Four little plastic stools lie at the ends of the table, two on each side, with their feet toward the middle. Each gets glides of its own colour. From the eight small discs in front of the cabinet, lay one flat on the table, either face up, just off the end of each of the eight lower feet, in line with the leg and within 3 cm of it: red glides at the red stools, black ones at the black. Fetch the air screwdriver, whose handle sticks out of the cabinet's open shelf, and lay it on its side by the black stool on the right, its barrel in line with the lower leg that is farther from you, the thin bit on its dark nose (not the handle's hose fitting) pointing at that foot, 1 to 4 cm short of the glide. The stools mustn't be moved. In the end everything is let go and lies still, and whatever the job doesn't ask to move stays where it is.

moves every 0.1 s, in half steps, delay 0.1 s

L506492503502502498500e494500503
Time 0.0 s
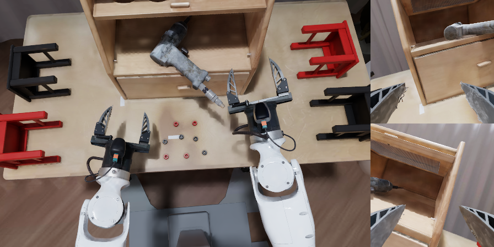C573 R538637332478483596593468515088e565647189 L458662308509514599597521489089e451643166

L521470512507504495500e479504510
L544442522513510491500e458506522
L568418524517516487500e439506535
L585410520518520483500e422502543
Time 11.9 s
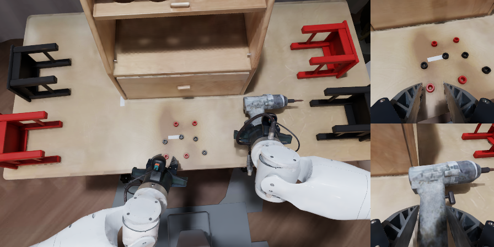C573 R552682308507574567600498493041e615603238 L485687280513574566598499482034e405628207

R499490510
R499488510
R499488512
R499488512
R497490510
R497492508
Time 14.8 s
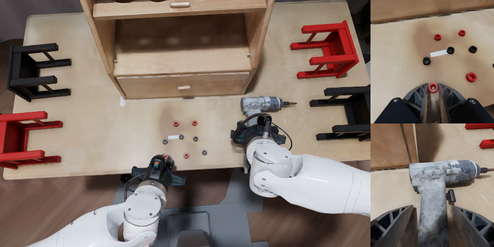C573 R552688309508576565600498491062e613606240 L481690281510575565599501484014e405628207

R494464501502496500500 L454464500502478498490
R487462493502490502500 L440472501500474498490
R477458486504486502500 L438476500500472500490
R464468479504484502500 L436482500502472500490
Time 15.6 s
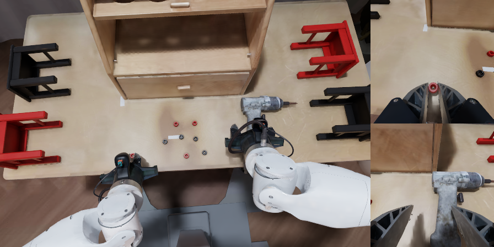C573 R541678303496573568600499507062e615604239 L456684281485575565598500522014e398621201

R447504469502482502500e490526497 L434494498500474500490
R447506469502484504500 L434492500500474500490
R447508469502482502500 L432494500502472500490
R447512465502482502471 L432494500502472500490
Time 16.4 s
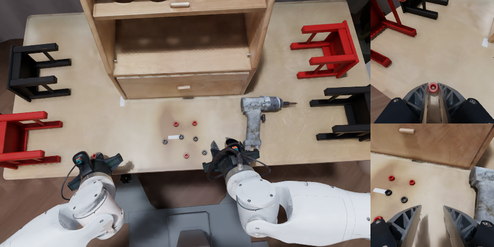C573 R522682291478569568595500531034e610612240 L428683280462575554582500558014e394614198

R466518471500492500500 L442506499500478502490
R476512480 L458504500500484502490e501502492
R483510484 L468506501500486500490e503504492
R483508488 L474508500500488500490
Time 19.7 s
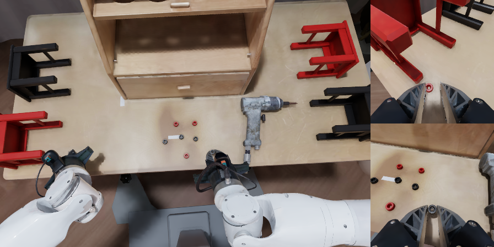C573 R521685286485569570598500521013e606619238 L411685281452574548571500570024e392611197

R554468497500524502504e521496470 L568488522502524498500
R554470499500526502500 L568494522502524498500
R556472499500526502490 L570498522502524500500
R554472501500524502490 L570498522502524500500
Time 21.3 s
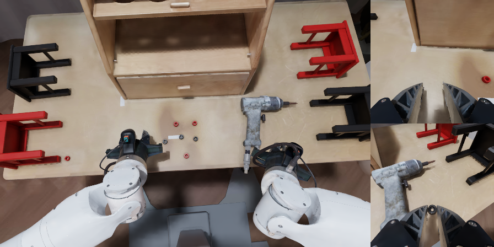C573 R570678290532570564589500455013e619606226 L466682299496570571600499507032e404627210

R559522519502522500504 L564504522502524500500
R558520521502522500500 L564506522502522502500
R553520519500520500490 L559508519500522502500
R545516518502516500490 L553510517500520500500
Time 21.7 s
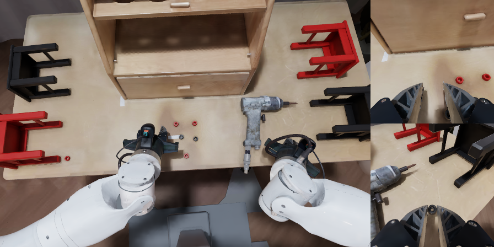C573 R582683293541570558582500442013e619606225 L480683303508570571599500490032e408630215

R533512517502512500504 L535508515502514500500
R527510512500510500500 L529508511500506500500
R519508512502510500490 L523508508
R515504511502508500490 L523508508
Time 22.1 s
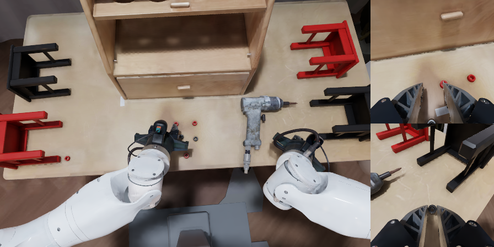C573 R588686295546570555577500436013e619606225 L486684305512569571599499484032e412632218

R511504507502506500504 L516508505
R507502507 L510504505
R505502507500502500490 L510506505
R507504507 L510508505
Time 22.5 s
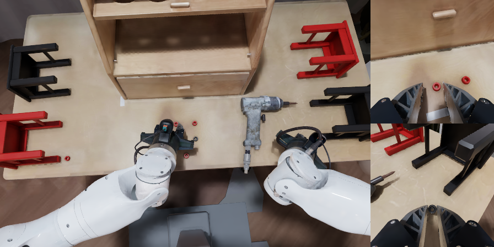C573 R590687296548570553575499434013e619606225 L489686306512569571599500484032e415633220

R509504509502502500504 L510510505
R509504507 L510508505
R504500504500502500490 L506504503
R500498502
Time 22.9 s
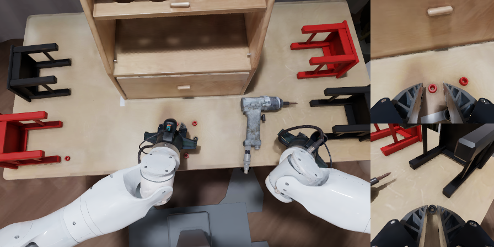C573 R592688297549570553574499433013e619606225 L491687307512570571599500484032e416634220

R498496504502500502504
hold
R498498502500500500490
hold
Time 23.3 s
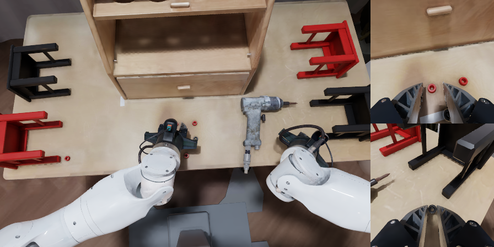C573 R592688297549570553574499433013e619606225 L491687307512570571599500484032e417634221

R498498502502500500504
hold
R500500498500500500490
hold
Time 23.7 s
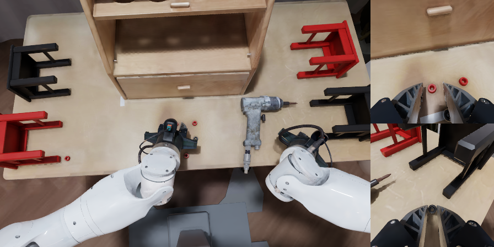C573 R592687297549569553574500433013e619606225 L491687307512569571599500484032e417634221

R500500500500500500504
R512508503 L500510502
R522514506500500500490 L498522504
R528516506 L498524504
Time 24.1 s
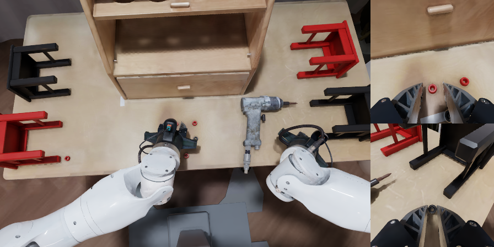C573 R593689298548570554574500433013e619606225 L490689307512569571599500484032e417634221

R524514506500502500504 L500520502
R516512503 L502514500
R512510503500502500490 L502512500
R504506502500500500514 L502506500500502500476
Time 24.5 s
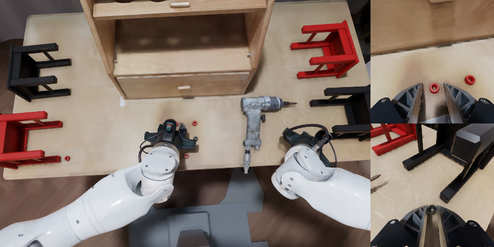C573 R596691299548570553574500433013e619605224 L490692308512569571599500484032e417635221

R502502500500500500512 L502504498500502502476
R500500500500500500509 L498504498500500502486
L498504498498500500494
L498504498498500500494
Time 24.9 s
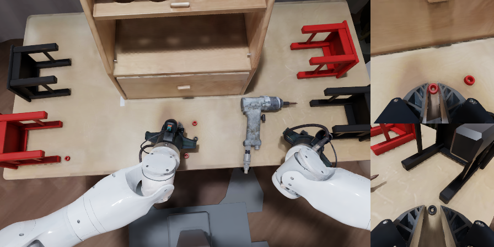C573 R597691299548570553574500433024e619605224 L490692308512569571599500483014e417635221

L498504498498500500494
R500490500 L494492497500498502490
R500478500 L490482497500496502490
R486472499 L478472498502490500490
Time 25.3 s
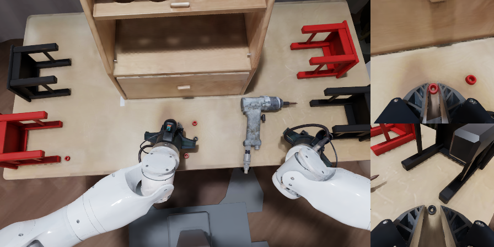C573 R597690298548570553574500433024e620605224 L489691308510570571599501485014e417634220

R470472497500496500500 L468466501502484498490
R450472498500488500500 L456470502502480498490
R442468495500482500500 L452474502504478498490
R434470492498480502500 L448482499504478500490
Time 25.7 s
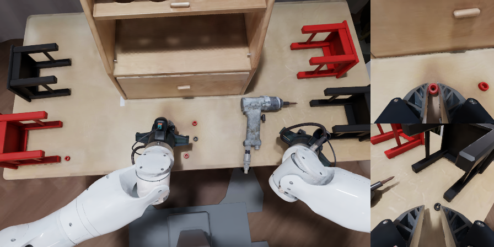C573 R590685298546569555577499436024e620604225 L481686308501569573600502496014e415634219

R437472490498480502500 L448486499504478500490
R434474492498480502500 L446488501504478498490
R430478492496480502500 L446490501504478498490
R430478494498478502500 L446492501504478500490
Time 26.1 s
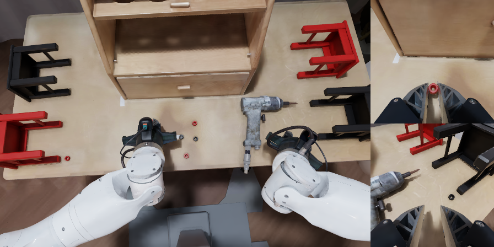C573 R576679296536571560586498450024e619606226 L468684308488566574599502515014e413633215

R430480494498478502500 L446494501502480500490
R430482494498478502500 L446494501502480500490
R428482496498476502500 L444494501504478500490
R430486496498476502509 L444496499504478500490
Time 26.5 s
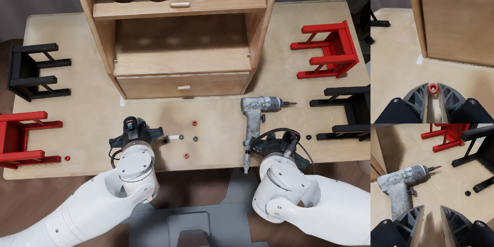C573 R562675295526573564593498464024e616609229 L457683308476565572596502529014e411633213

R430490496498476502509 L442496501504478500490
R430496496496476500506 L442494501504478500490e504506482
R428498498496474500500 L442496501502478500490e506508482
R428502498498474502500e479530506 L444496499502476500490
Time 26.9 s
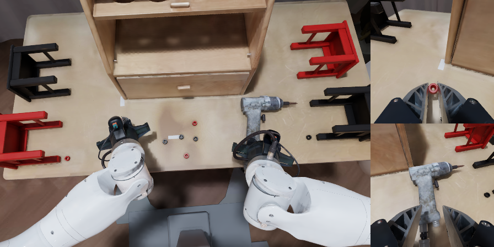C573 R548674294514574565598497482033e613614231 L445683308465563569590503544014e411633211

R430506500498474502500e480530504 L444494501504476500490
R432514498496474502500 L444496501504478500490
R434516500496472502500 L442496501504478500490
R436520500496472502500 L442498499504478500490
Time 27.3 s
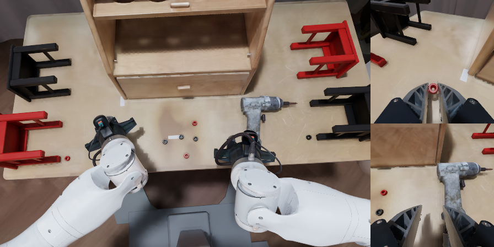C573 R534676294500576565600499502033e608619234 L433682308453561564582502558014e411634209

R436520502496472500500 L442500499502478500490e509510489
R435522504496470500500 L442504499502478500490e513514487
R435524504496470500500 L442508499504476500490
R443524505498472500500 L448512499504478500490
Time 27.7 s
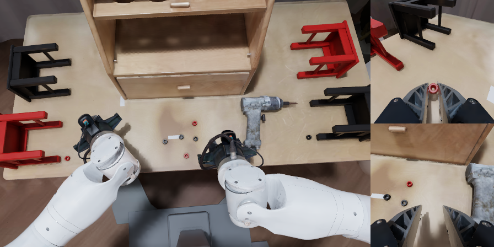C573 R520680294486578561597499523033e605621237 L421683307443560557571501570014e412635208

R451522504498476500500 L458512498502484500490
R466518503498482500500e488512503 L470508499502488500490
R471516505498490500500e482518500 L476506500502490500490e517514493
R476514504 L480506502502492500490e521516492
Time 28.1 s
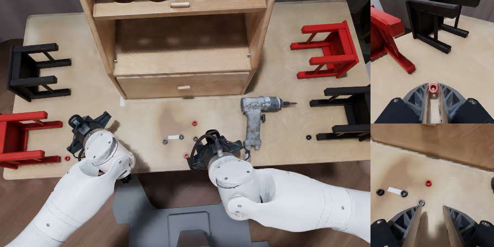C573 R512684295478579558593500536033e601624239 L414685307438559552565501576014e414636208

R478512502 L482508498502492498490
R484510503 L486504501502492500490
R490510501 L492502501
R492510501 L494502501
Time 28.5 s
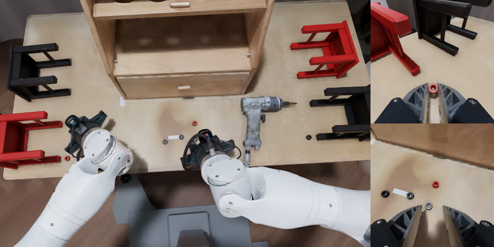C573 R508685295477579557593500536033e598626239 L412686307436558549561501579014e416638207

R492510501 L490502501500498498490e515512489
R490512501 L486502501e519514488
R490512501 L490504499502496498490
R496508500 L494502499
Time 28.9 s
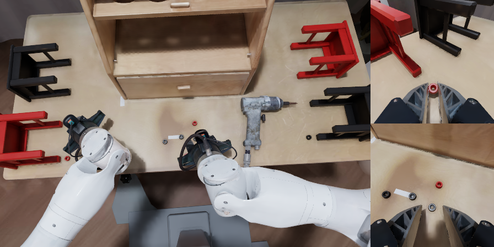C573 R506687295477579557593500536033e596628240 L409687307435559549560500580014e418639206

hold
hold
hold
R502512504 L488506501
R503524506 L476514500
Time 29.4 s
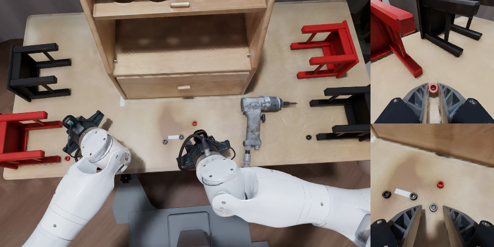C573 R506688296477579558593500536033e596628240 L409687307435559549560499580014e418639205

R501526506 L472518498
R500522504500502500500 L478516498
R498514502 L486512499e513508493
R498512500 L490510499e517510493
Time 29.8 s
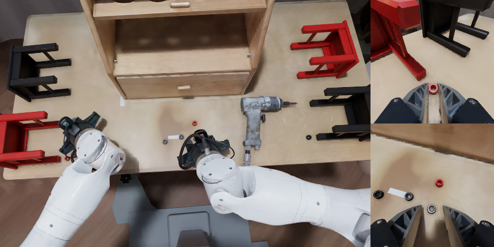C573 R507692297478578558594500535033e595629240 L404690307435558549560500580014e418639204

R498508500500500500476 L498508498498498498514
R500506498500500500476 L498502500498498500511
R504506498498500498486 L500500500500500500508
R504506498
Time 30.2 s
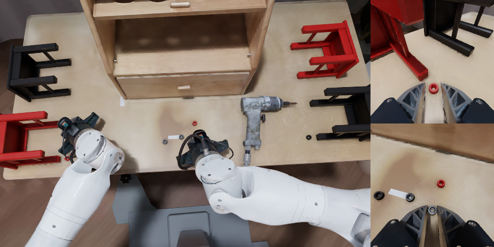C573 R506692297477578559594500535013e595629240 L404691307435559548559500580024e419640204

R504506498
R504506498
R512492499498504498504 L500488500
R518478500498508498500 L500478500
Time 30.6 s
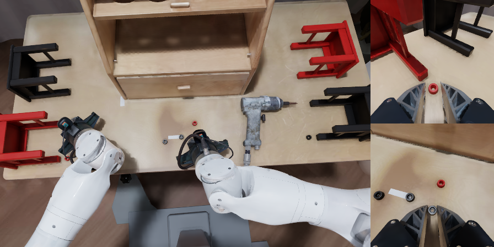C573 R507692297479579558594500534013e595629240 L404691307435559548560500580024e419640204

R536464507500516500500 L512472499500502500500
R549460512500524502500 L524472498500506500500
R561464513500528502500 L543476496498516498500
R561466513500528502500 L553478491496524498500e499500470
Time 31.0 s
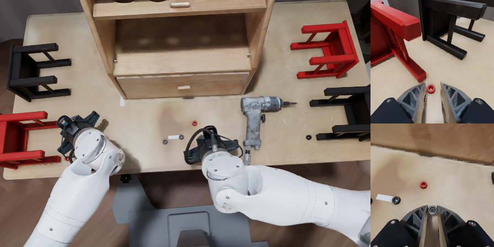C573 R516685299488579560598500520013e598627238 L409686306438559551563501577024e418639202

R565468514500528502500e518496480 L561486489498526498500e501502466
R565468514500528502500e518496481 L563492490498526498500
R565470512498530502500 L563496490496528500500
R563470514500530500500 L563498488498528498500
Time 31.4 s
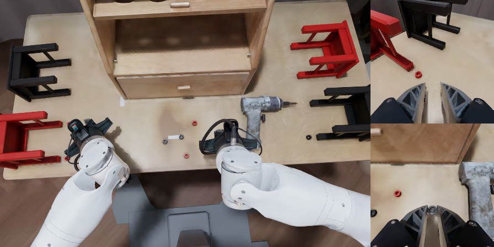C573 R530680301500580560600501499013e602625235 L421684304449561560577502564024e417639197

R565470514500530500500 L565500488498526498500
R567474512500528502500 L563500488496526500500e498496482
R569478516500528502500 L565498488496528498509
R571486514500530500500 L565498488496528498509
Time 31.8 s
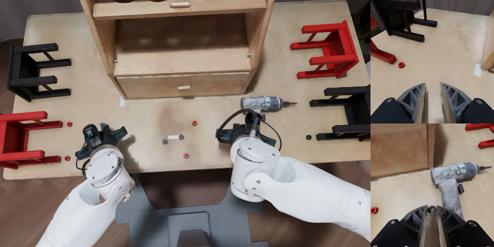C573 R543675303512581558598502479013e606622234 L434684302462563567588502548027e415637194

R571492516500530500500 L563496488496528500506
R573498515498530500500 L563496488498526498500
R575502515498532500500 L563496488498526498500
R577504519500530498500 L566496486496528498500
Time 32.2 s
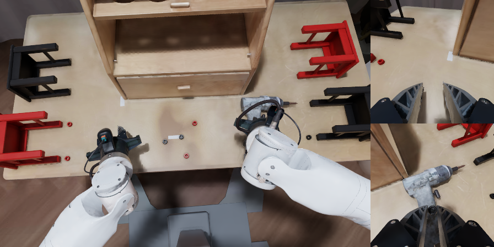C573 R558675306523581553590502457013e609618234 L446683299476565572595502530032e413636193

R573510519500530498500e512484497 L565496488496528498500
R571512516500530500500 L563494488498526500500
R571514518498530500500 L563494490498526500500
R572516521498530500500 L565498488496528498500
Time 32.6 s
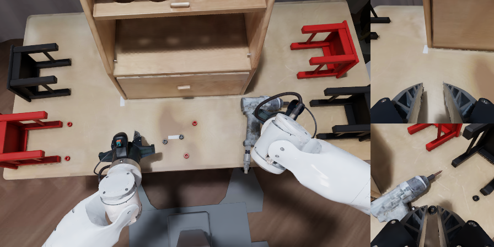C573 R572678309534582547580501440013e612614234 L459683297490567573599502512032e411635193

R570520522500532500500 L563500490498528498500
R568520524500532500500 L561502489498526498500
R560522525498530502500 L557506489498522500500
R550520527500526502500 L549506492498518500500
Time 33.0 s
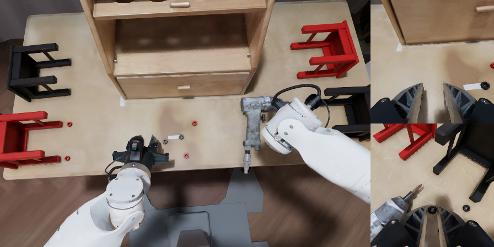C573 R585682313543582537565500424013e611614235 L471683294504569573600501493032e411634195

R538514521500518500500e494494518 L539508493498514498500
R526512518500514500500e494490522 L526508496500506500500
R524510520500514500500 L522508496
R518510520500512500500 L522506496
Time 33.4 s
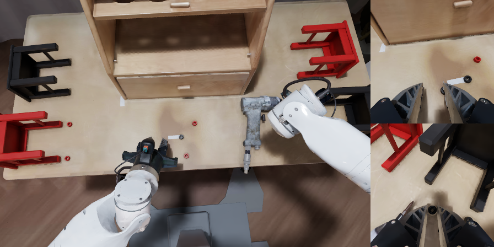C573 R591685317547583532555500417013e610614238 L478685293509569572599500488032e412636196

R513508515500510500500 L516506497
R509504511500506500500 L510504499
R507504511e499486514 L508506499
R507504513500504500500e501484516 L508506501
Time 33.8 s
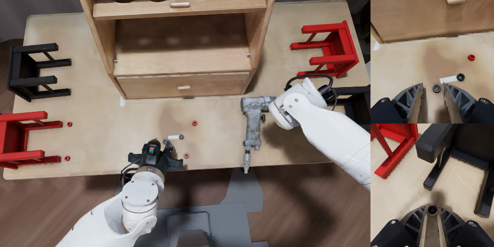C573 R593687319548583529552500414013e608614240 L481686292509569572599500488032e415637196

R511504513500506500500 L510508499
R507506513 L510506499
R503504508 L506504501
R502500504 L502502502
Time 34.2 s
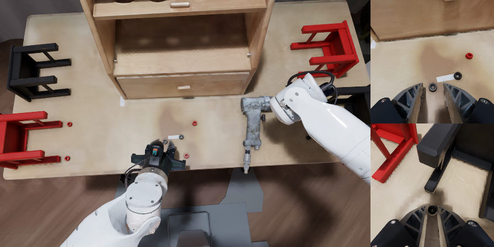C573 R595688321549583528549500413013e608613242 L482687292509569572599500488032e416638197

Re501492508
Re501492508
hold
hold
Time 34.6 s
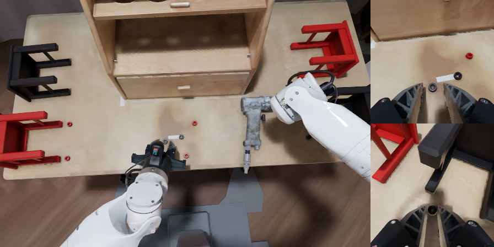C573 R595688321548583528549500413013e608612243 L482687292509569572599500488032e416638197

hold
hold
R503508512 L500510502
R508516525 L500522504
R506518525 L500524504
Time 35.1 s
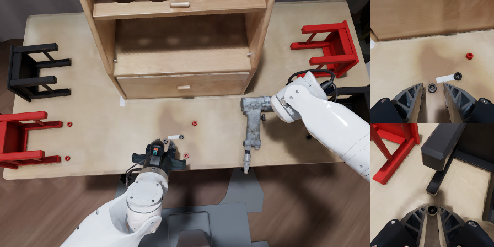C573 R596689323548583528549501413013e607613244 L482689293509569572599500488032e416638197

R504516520500502498500 L500520504
R501512512 L500514502
R499510506e497490514 L498510502
R500506504500500500514e501486510 L500506500498502500476
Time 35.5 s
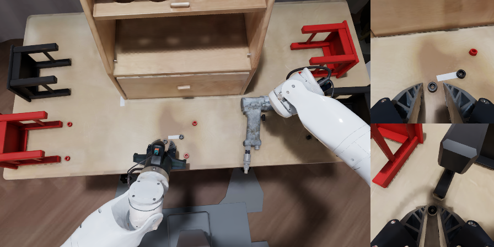C573 R596692326549583527549500413013e605614246 L482692293509569572599500488032e417639197

R504500502500500498512 L498506498498502500476
R502500500500500500508 L496504498498500502485
L494504497498498502494
L496504498498500502494
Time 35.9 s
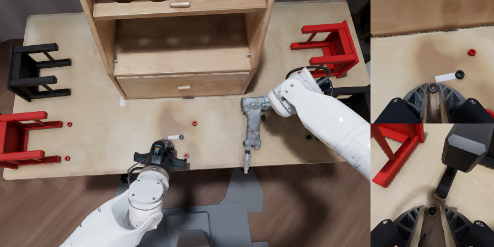C573 R596692326549583528549500413024e605612247 L483692294510569572599500487014e416639198

L496504498500500500494
R500488498 L490494501500498500490
R500478498 L484484503
R486468503500496500500 L471472511500490502490
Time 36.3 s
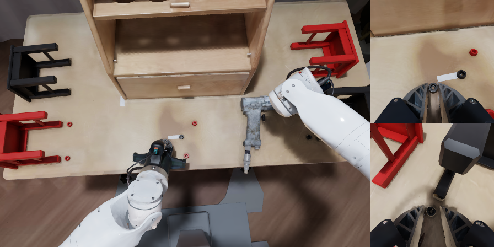C573 R596690326549583527549500413024e605611247 L481691294509570571599500488014e416638197

R474462504502492500500 L460466519502484500490
R459454504502482500500 L456470522502482498490
R452448502502476500500 L450474524502480500490
R442450497502472500500e516468503 L448478525504480500490
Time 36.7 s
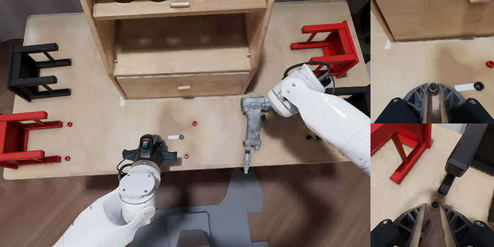C573 R590682326546583533558500418024e607609247 L471686297499570572600501501014e416638197

R441454491502472498500e514468503 L450480526504480498490
R439462489502470498500 L448484525502480500490
R433468484502470500500 L446486525502478500490
R432478478502470500500 L445486527502478500490
